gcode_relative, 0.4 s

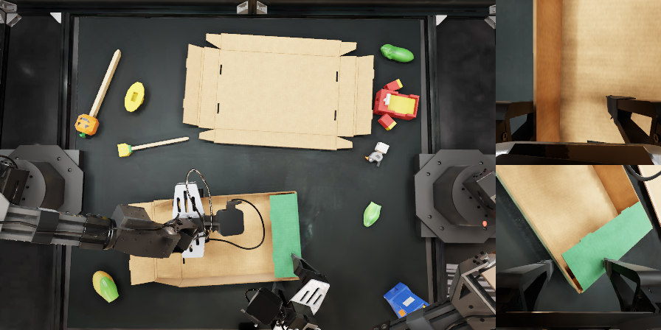R -165 -81 55, 52 21 -83, 80 -47 38, 67. L -39 110 17, 19 -18 -96, -98 -11 -17, 55. Camera 1 3 847, 7 0 -100, 1 -100 0

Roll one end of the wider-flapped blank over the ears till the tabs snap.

T1 G91 G1 X-2.2 Y0.5 Z-17.5 A-6.0 B5.8 C7.9 S67.2
T2 G91 G1 X6.0 Y0.5 Z0.4 A0.0 B0.1 C0.1 S67.2
